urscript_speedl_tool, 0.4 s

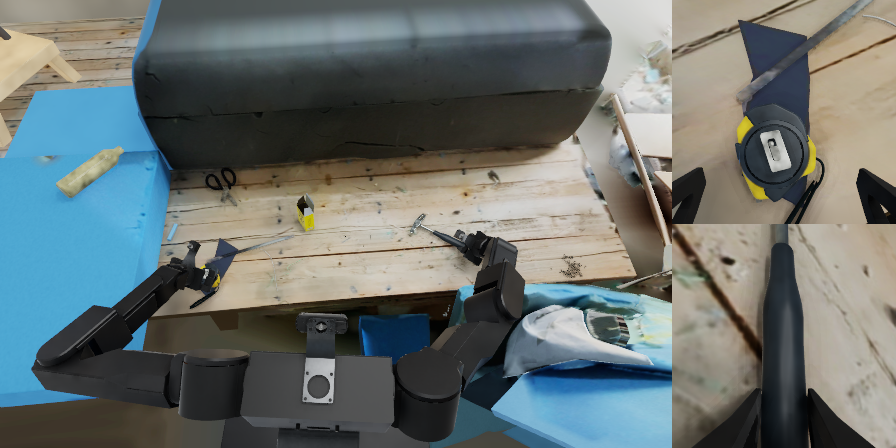R 441 1246 739, -32 75 57, 50 -38 78, 29. L -428 1174 596, 20 83 52, 94 -1 -34, 98. Camera 1265, 0 83 55, 100 0 0

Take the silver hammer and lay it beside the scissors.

speedl(in_tool([-0.007, -0.001, -0.003, 0.00, -0.01, 0.00]), a=5) # right
rq_move(255) # right
speedl(in_tool([0.098, 0.059, -0.065, -0.18, 0.03, 0.23]), a=5) # left
rq_move(29) # left
